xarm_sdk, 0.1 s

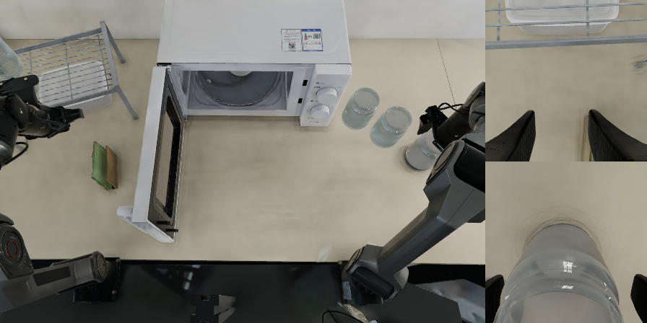R 310 -517 74, -1 -1 -100, -97 -26 1, 99. L 322 397 188, 40 15 -90, 28 -96 -4, 40. Camera -47 -48 866, 38 2 -93, 1 -100 -2
right.set_servo_cartesian([309.8, -517.1, 73.6, 179.3, -0.5, -75.0])
right.set_gripper_position(847)
left.set_servo_cartesian([322.1, 396.6, 187.6, -177.6, -25.2, 15.2])
left.set_gripper_position(345)

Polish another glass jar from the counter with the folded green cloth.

right.set_servo_cartesian([311.8, -515.6, 71.2, 179.9, -0.2, -74.9])
right.set_gripper_position(777)
left.set_servo_cartesian([300.8, 373.3, 173.4, -178.5, -20.5, 14.1])
left.set_gripper_position(341)
